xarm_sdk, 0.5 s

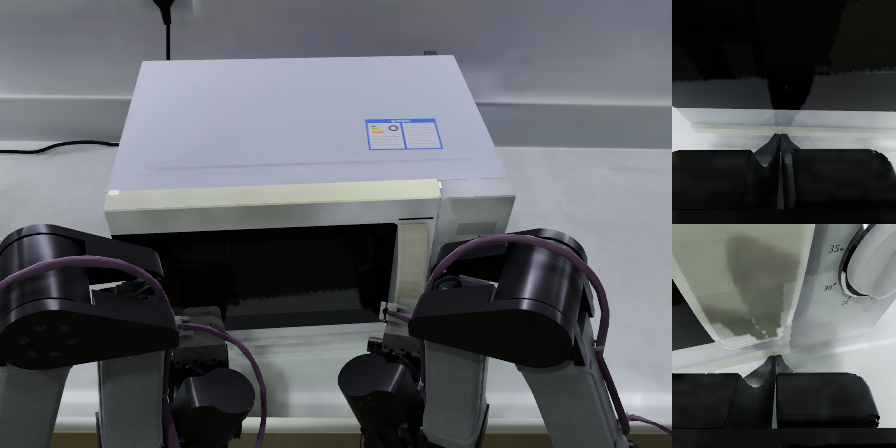R 257 -128 17, 97 -21 -8, -21 -98 5, 0. L 235 151 17, 98 15 -11, 15 -99 -5, 0. Camera -255 -13 714, 73 -2 -68, -1 -100 2
right.set_servo_cartesian([256.8, -127.5, 16.6, 148.1, -84.3, 19.8])
right.set_gripper_position(0)
left.set_servo_cartesian([235.3, 150.9, 16.8, -155.1, -82.9, -16.3])
left.set_gripper_position(0)

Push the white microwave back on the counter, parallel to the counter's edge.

right.set_servo_cartesian([280.3, -122.3, 39.7, 226.7, -85.3, -61.6])
left.set_servo_cartesian([257.0, 145.2, 43.4, -200.4, -85.1, 32.9])
